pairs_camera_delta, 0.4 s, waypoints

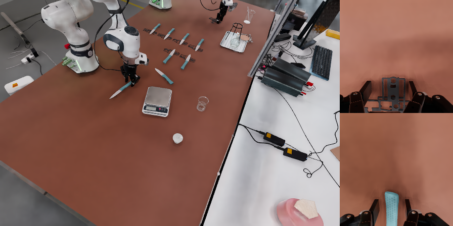R -252 -191 1148, -20 57 80, 77 59 -23, 47. L 467 -861 1714, -5 57 82, -62 63 -47, 66. Camera 848, 8 -59 -81

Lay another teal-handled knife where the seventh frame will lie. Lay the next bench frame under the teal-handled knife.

R: position x=+0 y=+0 z=-1 rotation rx=-0.1 ry=+0.0 rz=+0.0 grip=-44 | L: position x=-2 y=-3 z=-2 rotation rx=+0.0 ry=-0.1 rz=+0.2 grip=-44
